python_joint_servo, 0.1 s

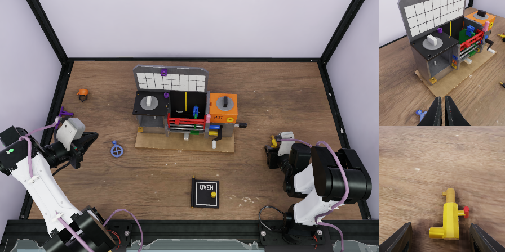R joints -6 94 6 54 -11 -7, 308 -298 14, 83 10 -54, 13 -99 1, 51. L joints 41 59 58 -81 67 80, 213 288 267, 66 -65 -37, -70 -72 0, 3. Camera -178 25 979, 51 -1 -86, 0 -100 1
right.servo_j([-0.106, 1.639, 0.102, 0.948, -0.185, -0.123])
right.gripper.move(0.051)
left.servo_j([0.714, 1.027, 1.014, -1.407, 1.170, 1.400])
left.gripper.move(0.003)

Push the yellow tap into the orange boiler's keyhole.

right.servo_j([-0.110, 1.635, 0.111, 0.927, -0.188, -0.126])
right.gripper.move(0.011)
left.gripper.move(0.002)
